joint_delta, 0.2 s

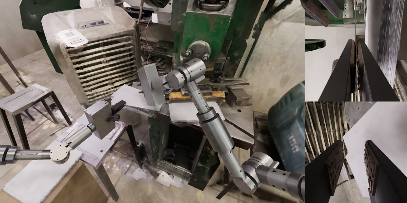R joints 144 -117 -93 -91 -1 82 100, 616 48 146, 69 38 -61, -54 -28 -79, 22. L joints 60 62 -23 -106 69 46 -31, 568 133 96, 81 -58 -1, -1 1 -100, 1. Torso joints 142. Base. Head 0 42. Camera 82 -2 544, 74 0 -67, -1 -100 0

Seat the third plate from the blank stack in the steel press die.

R494513486485505504513499 L499508501495487509521499 B500500500 E500500
